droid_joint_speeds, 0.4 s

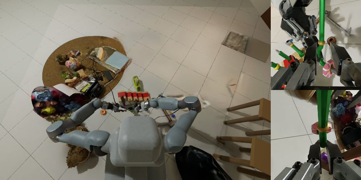R joints 12 50 -93 98 11 25 -5, 323 81 282, -9 88 -46, 70 38 60, 10. L joints 26 -16 40 -104 -25 -31 47, 298 107 342, -8 -89 -46, -89 27 -36, 22. Camera 27 25 1453, 41 -1 -91, 0 -100 2

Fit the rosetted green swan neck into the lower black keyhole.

[0.04, -0.31, 0.04, 0.61, 0.14, -0.69, 0.26, 1.00, 0.30, 0.36, 0.13, -0.41, 0.20, 0.05, -0.61, 0.60]
